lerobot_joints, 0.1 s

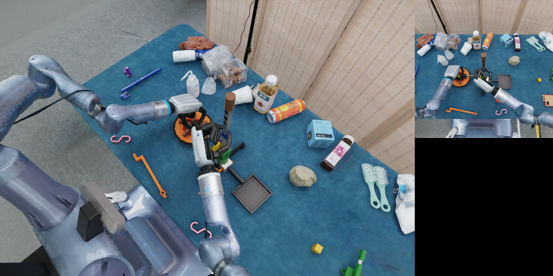R joints 40 -90 31 -97 -103 37 -113, 451 -13 257, 97 -4 -25, 4 100 0, 13, tips -6 97 110, -21 114 140, -24 79 88, -41 80 80, -57 82 66. L joints -42 -90 -39 -102 10 57 69, 459 134 93, 1 -51 -86, 100 -1 2, 20, tips 0 98 118, 19 116 147, 19 78 80, 37 82 73, 54 83 64. Camera 181 -221 850, 32 34 -89, 73 -68 0
{"right_j1.pos": 40.4, "right_j2.pos": -90.3, "right_j3.pos": 31.2, "right_j4.pos": -97.4, "right_j5.pos": -102.5, "right_j6.pos": 37.3, "right_j7.pos": -113.4, "right_grip.pos": 14, "right_thumb_x.pos": -6.1, "right_thumb_y.pos": 97.4, "right_thumb_z.pos": 110.1, "right_index_x.pos": -20.8, "right_index_y.pos": 113.8, "right_index_z.pos": 140.3, "right_middle_x.pos": -23.6, "right_middle_y.pos": 78.7, "right_middle_z.pos": 88.1, "right_ring_x.pos": -41.3, "right_ring_y.pos": 80.4, "right_ring_z.pos": 79.5, "right_little_x.pos": -56.7, "right_little_y.pos": 82.5, "right_little_z.pos": 65.6, "left_j1.pos": -42.0, "left_j2.pos": -90.2, "left_j3.pos": -39.2, "left_j4.pos": -102.0, "left_j5.pos": 9.7, "left_j6.pos": 56.6, "left_j7.pos": 69.3, "left_grip.pos": 21, "left_thumb_x.pos": -0.2, "left_thumb_y.pos": 97.9, "left_thumb_z.pos": 118.1, "left_index_x.pos": 19.1, "left_index_y.pos": 116.3, "left_index_z.pos": 147.1, "left_middle_x.pos": 18.9, "left_middle_y.pos": 77.8, "left_middle_z.pos": 80.2, "left_ring_x.pos": 36.8, "left_ring_y.pos": 81.5, "left_ring_z.pos": 73.4, "left_little_x.pos": 54.2, "left_little_y.pos": 82.6, "left_little_z.pos": 64.4}

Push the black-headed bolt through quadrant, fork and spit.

{"right_j1.pos": 40.4, "right_j2.pos": -90.3, "right_j3.pos": 31.2, "right_j4.pos": -97.4, "right_j5.pos": -102.5, "right_j6.pos": 37.3, "right_j7.pos": -113.4, "right_grip.pos": 0, "right_thumb_x.pos": -6.2, "right_thumb_y.pos": 97.3, "right_thumb_z.pos": 110.4, "right_index_x.pos": -20.8, "right_index_y.pos": 114.4, "right_index_z.pos": 140.5, "right_middle_x.pos": -23.6, "right_middle_y.pos": 78.7, "right_middle_z.pos": 88.1, "right_ring_x.pos": -41.2, "right_ring_y.pos": 80.4, "right_ring_z.pos": 79.4, "right_little_x.pos": -56.7, "right_little_y.pos": 82.5, "right_little_z.pos": 65.6, "left_j1.pos": -42.6, "left_j2.pos": -90.7, "left_j3.pos": -38.9, "left_j4.pos": -100.9, "left_j5.pos": 10.2, "left_j6.pos": 54.9, "left_j7.pos": 69.3, "left_grip.pos": 0, "left_thumb_x.pos": -0.2, "left_thumb_y.pos": 97.8, "left_thumb_z.pos": 118.3, "left_index_x.pos": 19.1, "left_index_y.pos": 116.3, "left_index_z.pos": 147.1, "left_middle_x.pos": 18.9, "left_middle_y.pos": 77.8, "left_middle_z.pos": 80.2, "left_ring_x.pos": 36.8, "left_ring_y.pos": 81.5, "left_ring_z.pos": 73.4, "left_little_x.pos": 54.2, "left_little_y.pos": 82.6, "left_little_z.pos": 64.4}
